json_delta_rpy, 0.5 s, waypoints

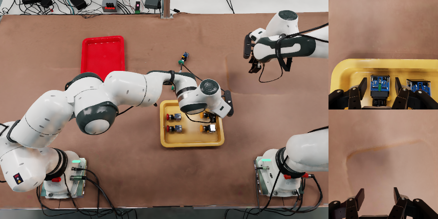R 497 -449 111, 0 0 -100, 98 -19 0, 62. L 250 -232 30, -1 -26 -97, -100 -3 1, 58. Camera -93 27 1032, 35 0 -94, -1 -100 -1

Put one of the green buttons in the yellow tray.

{"right": {"rotation": {"roll": 0.0, "pitch": -0.1, "yaw": 0.0}}, "left": {"position": {"x": 50.2, "y": 53.4, "z": 68.6}, "rotation": {"roll": 6.2, "pitch": -1.9, "yaw": -9.3}, "grip": 0.71}}
